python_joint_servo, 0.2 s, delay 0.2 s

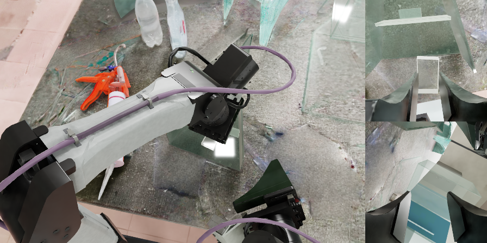R joints 79 40 21 -22 51 -72, 185 -85 168, 86 32 -40, 27 39 88, 55. L joints -35 93 72 -49 -7 -17, 279 48 119, 35 -9 -93, -29 -96 -2, 29. Camera 0 3 709, 44 18 -88, 20 -97 -10
right.servo_j([1.376, 0.690, 0.373, -0.386, 0.891, -1.260])
right.gripper.move(0.055)
left.servo_j([-0.609, 1.615, 1.248, -0.856, -0.126, -0.289])
left.gripper.move(0.029)

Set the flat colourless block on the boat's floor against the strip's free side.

right.gripper.move(0.056)
left.servo_j([-0.558, 1.579, 1.051, -0.656, -0.144, -0.325])
left.gripper.move(0.016)
